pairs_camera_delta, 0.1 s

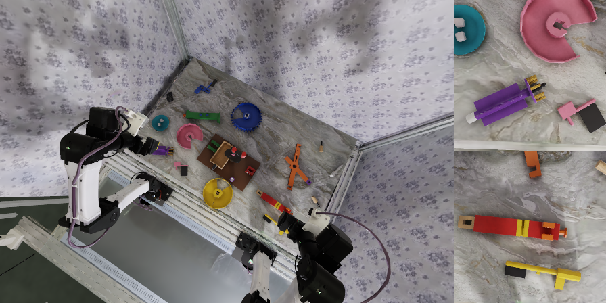R 254 250 606, 20 -15 97, 88 46 -11, 93. L -323 -55 674, 21 -16 96, 89 44 -12, 93. Camera 942, 0 -23 -97

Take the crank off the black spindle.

R: position x=-14 y=-20 z=+5 rotation rx=+2.0 ry=-1.7 rz=-6.9 grip=-41 | L: position x=+22 y=+0 z=+2 rotation rx=+1.5 ry=+5.8 rz=+5.5 grip=-41
